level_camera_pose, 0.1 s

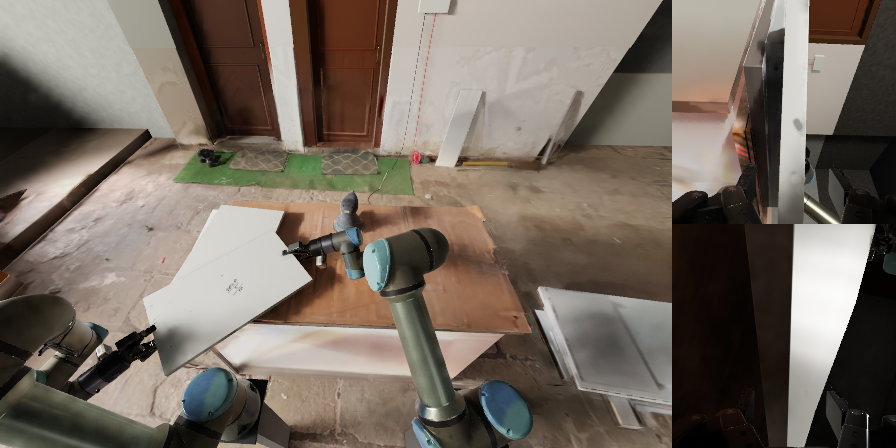R -212 904 672, -92 38 0, -37 -89 -27, 62. L -625 917 358, 68 -3 73, -3 -100 -2, 61. Camera 955, -1 73 69, 100 1 0
R447726418408538500463411473062 L344729339568497573497400498061

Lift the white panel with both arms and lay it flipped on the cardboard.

R447726418408538500463411473058 L344729340568497573497400498058
